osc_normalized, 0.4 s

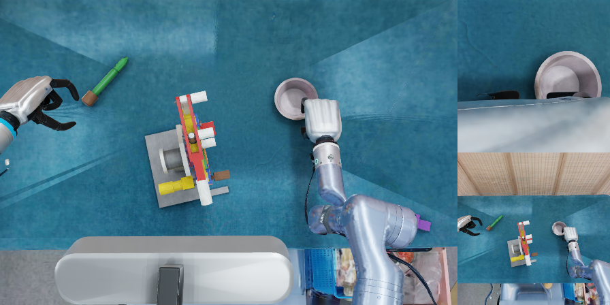R 500 -216 63, 15 41 -90, 98 3 18, 33, tips -17 92 118, -34 115 142, -35 76 91, -47 74 74, -61 70 60. L 461 283 276, -9 -74 -67, 99 -3 -10, 46, tips 10 91 125, 30 124 149, 31 83 91, 43 84 73, 56 79 58. Camera 235 -33 1152, 16 0 -99, 1 -100 0

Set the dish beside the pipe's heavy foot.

[0.011, -0.009, -0.024, -0.006, -0.017, -0.010, 0.42, 0.000, 0.000, 0.000, 0.000, 0.000, 0.000, 0.000, 0.000, 0.000, 0.000, 0.000, 0.000, 0.000, 0.000, 0.000, 0.269, 0.301, -0.454, -0.060, 0.275, 0.573, -0.04, 0.000, 0.000, 0.000, 0.000, 0.000, 0.000, 0.000, 0.000, 0.000, 0.000, 0.000, 0.000, 0.000, 0.000, 0.000]
